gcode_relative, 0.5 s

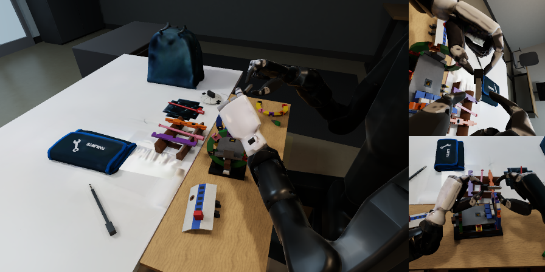R 414 -25 241, 50 77 -40, 52 10 85, 30, tips 9 89 177, 9 140 189, -6 89 119, -24 94 123, -44 99 121. L 429 19 231, 35 -93 -9, 50 10 86, 14, tips -13 105 175, -12 144 177, 3 103 116, 23 104 115, 41 111 118. Camera 312 608 570, 28 -72 -63, -93 -36 0

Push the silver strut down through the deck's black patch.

T1 G91 G1 X5.5 Y8.3 Z-4.1 A0.0 B0.0 C0.0 S26.6
T2 G91 G1 X0.0 Y0.0 Z0.0 A0.0 B0.0 C0.0 S0.0
